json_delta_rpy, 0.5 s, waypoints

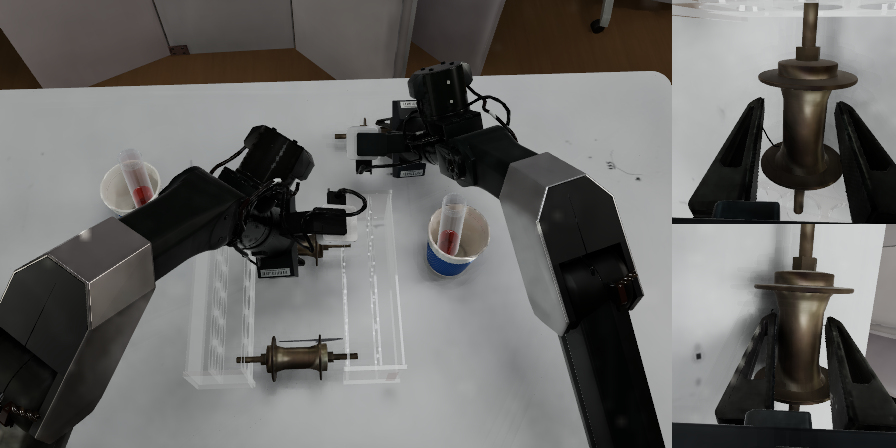R 576 -114 32, 58 41 -70, 77 -2 63, 29. L 395 14 58, 24 -32 -92, -97 0 -25, 44. Camera 80 -22 755, 44 -2 -90, -4 -100 0

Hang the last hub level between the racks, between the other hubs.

{"right": {"position": {"x": -57.9, "y": 23.9, "z": 99.5}, "rotation": {"roll": 3.8, "pitch": 8.2, "yaw": 1.5}, "grip": 0.00}, "left": {"position": {"x": -16.4, "y": 62.3, "z": 78.2}, "rotation": {"roll": 0.4, "pitch": 0.6, "yaw": 0.0}}}
